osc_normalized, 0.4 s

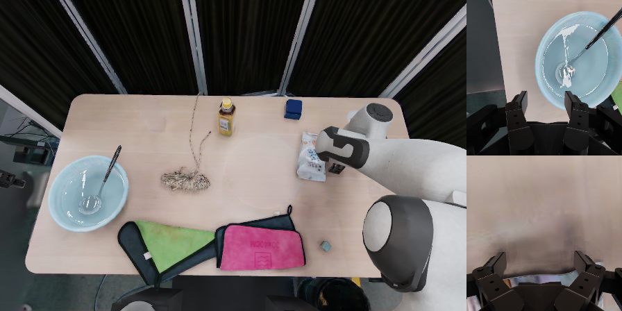R 580 -383 18, -3 1 -100, -98 17 3, 85. L 367 605 230, -1 -25 -97, -1 -97 25, 48. Camera 215 -20 912, 37 2 -93, 6 -100 1

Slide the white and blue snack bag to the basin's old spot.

[-0.002, 0.003, -0.005, 0.000, 0.006, 0.001, -0.99, 0.000, 0.000, 0.000, 0.000, 0.000, 0.000, -0.15]
